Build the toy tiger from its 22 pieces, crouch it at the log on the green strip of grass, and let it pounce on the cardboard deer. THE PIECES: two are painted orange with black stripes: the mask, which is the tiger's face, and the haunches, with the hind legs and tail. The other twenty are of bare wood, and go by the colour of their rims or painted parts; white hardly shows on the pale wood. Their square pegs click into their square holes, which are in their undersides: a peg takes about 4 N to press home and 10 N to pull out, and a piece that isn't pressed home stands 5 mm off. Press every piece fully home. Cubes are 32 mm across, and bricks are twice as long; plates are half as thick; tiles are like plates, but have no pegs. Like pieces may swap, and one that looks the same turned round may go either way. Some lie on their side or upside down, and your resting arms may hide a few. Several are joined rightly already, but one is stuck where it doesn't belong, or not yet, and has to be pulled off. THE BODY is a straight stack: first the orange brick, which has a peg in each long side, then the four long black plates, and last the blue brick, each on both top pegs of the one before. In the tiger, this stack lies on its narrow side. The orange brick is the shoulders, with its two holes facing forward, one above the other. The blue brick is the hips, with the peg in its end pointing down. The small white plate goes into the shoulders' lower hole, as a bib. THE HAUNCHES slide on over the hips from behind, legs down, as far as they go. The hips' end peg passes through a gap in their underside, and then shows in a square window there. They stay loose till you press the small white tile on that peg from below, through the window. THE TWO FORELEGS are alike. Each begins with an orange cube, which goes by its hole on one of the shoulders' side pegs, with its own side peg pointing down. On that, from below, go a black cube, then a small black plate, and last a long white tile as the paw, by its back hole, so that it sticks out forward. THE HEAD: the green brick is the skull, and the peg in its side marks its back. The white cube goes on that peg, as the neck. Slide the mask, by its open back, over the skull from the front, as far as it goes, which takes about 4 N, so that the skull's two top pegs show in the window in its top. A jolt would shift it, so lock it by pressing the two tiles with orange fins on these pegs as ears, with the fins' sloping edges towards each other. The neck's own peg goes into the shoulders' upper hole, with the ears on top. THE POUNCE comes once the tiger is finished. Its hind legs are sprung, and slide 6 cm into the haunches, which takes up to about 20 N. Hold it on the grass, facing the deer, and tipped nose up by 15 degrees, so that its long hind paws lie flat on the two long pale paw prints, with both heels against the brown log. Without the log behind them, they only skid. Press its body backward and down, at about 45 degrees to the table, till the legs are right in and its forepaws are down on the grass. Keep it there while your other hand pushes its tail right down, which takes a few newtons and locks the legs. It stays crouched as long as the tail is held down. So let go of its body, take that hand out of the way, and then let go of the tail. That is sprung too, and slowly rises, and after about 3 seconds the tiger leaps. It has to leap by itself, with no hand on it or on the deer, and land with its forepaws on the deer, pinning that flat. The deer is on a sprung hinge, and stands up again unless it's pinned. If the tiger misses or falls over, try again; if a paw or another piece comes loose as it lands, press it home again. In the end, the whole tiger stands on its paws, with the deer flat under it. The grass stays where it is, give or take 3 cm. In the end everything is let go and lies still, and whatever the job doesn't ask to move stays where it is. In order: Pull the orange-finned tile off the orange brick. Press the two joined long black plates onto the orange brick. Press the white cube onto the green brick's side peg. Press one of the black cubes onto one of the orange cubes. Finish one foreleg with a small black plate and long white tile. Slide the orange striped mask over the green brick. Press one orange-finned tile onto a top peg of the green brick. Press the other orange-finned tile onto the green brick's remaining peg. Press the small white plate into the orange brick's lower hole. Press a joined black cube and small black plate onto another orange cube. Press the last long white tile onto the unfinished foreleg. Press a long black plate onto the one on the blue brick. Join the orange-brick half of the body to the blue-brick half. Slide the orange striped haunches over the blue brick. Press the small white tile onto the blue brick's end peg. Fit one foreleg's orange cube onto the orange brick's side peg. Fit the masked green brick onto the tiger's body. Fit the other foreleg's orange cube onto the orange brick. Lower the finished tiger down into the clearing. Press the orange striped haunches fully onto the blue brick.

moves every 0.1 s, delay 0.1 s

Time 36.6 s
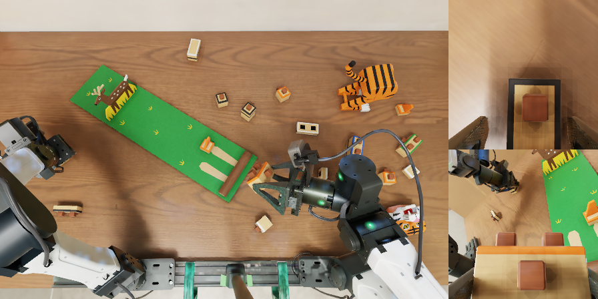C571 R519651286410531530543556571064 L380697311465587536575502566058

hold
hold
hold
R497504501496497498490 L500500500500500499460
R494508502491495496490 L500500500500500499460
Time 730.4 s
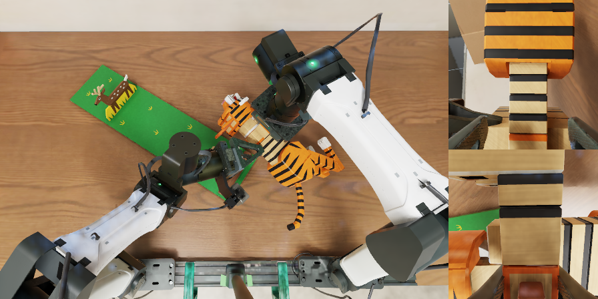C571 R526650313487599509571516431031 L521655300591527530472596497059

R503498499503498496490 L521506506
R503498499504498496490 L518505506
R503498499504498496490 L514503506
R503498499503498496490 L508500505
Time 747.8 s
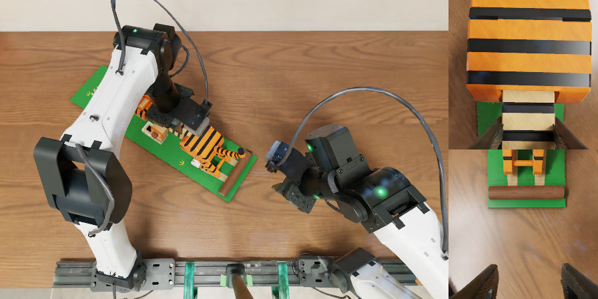C571 R530655286460588525552499585046 L476663319522596483449496414031

L501490502503501498490
L501490502502501498490
L501490501502501498490
L501490502503501498490
L501490502502501498490
L501490501502501498490
L501490502502501498490
L501490502502501498490
L501490502503501498490
L501490502503501498490
L501490501502501498490
L501490501502501498490
L501490502502501498490
L501490502503501498490
L501490502503501498490
L501490501502501498490
L501490501502501498490
L503498501503501500490
L505505500503500502490
L502512498502500504490
L495517495500500506490
L489514494499499508490
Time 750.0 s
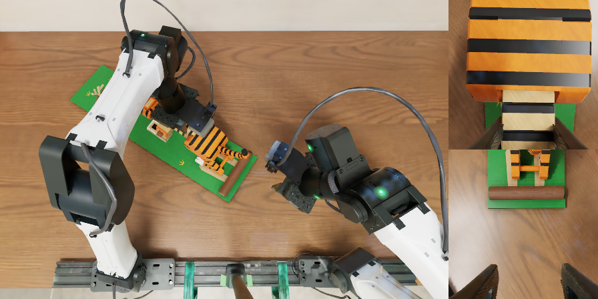C571 R530655286460588525552499585046 L478666320521596485447498415031

L487512494500499509490
L490512492499499509490
L493513491498499509490
L496513489498499509490
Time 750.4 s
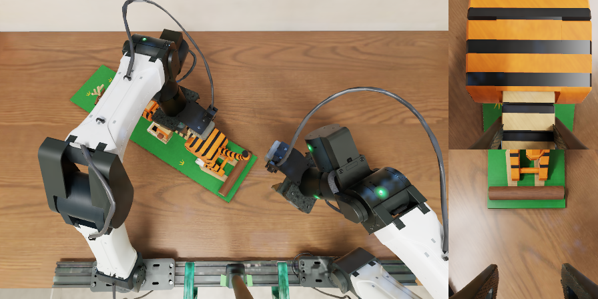C571 R530655286460588525552499585046 L478666320521597486447500415031

L499513487498499508490
L504513485497499507490
L507513483496500506490
L511512482494501503490
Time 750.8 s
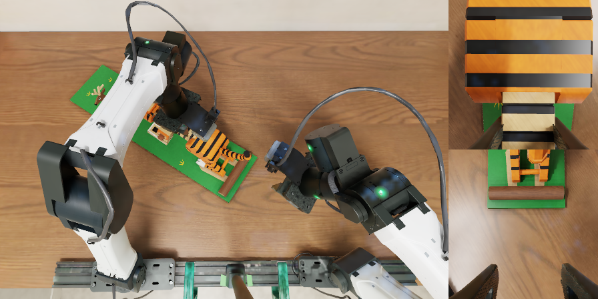C571 R530655286460588525552499585046 L479666319519597489448500414031

L514512480492501500490
L515513479490501497490
L517515478489502495490
L519516477488502494490
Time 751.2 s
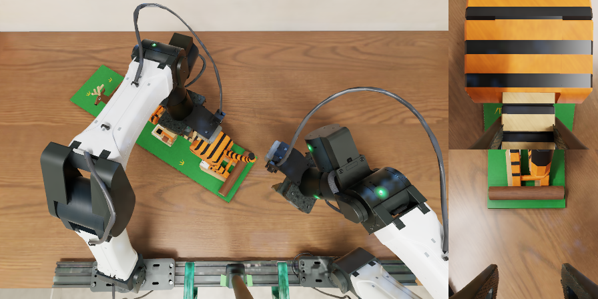C571 R530655286460588525552499585046 L482666318519597488448500414031

L522517475487502492490
L522517475487502492490
L521517475487502492490
L521516475488502493490
L521516476488502493490
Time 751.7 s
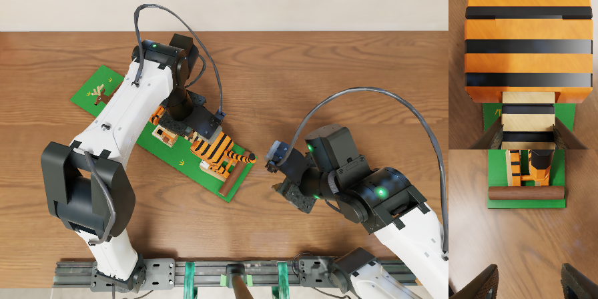C571 R530655286460588525552499585046 L482667318520597488448500414031

L520515476488502493490
L520514476488502493490
L520514476488502493490
L520514476488502493490
L522516474487502493490
L525519471487502493490
L528521468487502493490
L528522467487502493490
